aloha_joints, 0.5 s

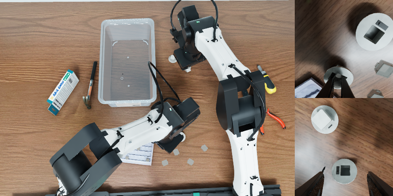R joints 17 139 119 -64 -1 -10, 474 -108 46, 9 5 -99, 45 -89 0, 48. L joints -56 112 70 -50 0 -10, 200 -18 32, -1 2 -100, -68 -74 0, 10. Camera 24 4 926, 34 3 -94, 0 -100 -3
[-0.979, 1.955, 1.224, -0.878, 0.004, -0.183, 0.10, 0.294, 2.433, 2.073, -1.118, -0.015, -0.181, 0.47]

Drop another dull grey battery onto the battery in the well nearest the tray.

[-0.982, 1.966, 1.236, -0.883, 0.008, -0.181, 0.07, 0.295, 2.443, 2.012, -1.053, -0.017, -0.175, 0.49]
